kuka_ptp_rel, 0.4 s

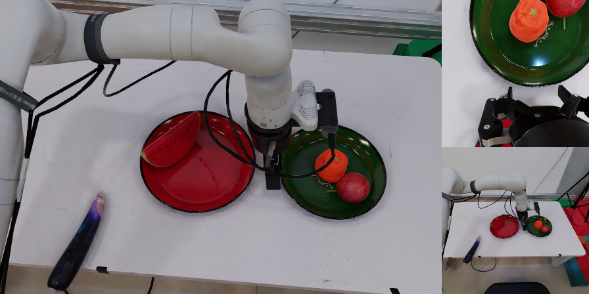R joints -142 -73 -17 -79 -64 -81 0, 568 -42 25, 8 -12 -99, -85 -53 0, 88. Camera 178 -181 801, 41 29 -87, 58 -82 0

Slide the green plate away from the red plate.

PTP_REL {A1 -1.60, A2 -3.02, A3 0.40, A4 5.28, A5 0.13, A6 -0.78, A7 -4.72}
GRIP(88.7)
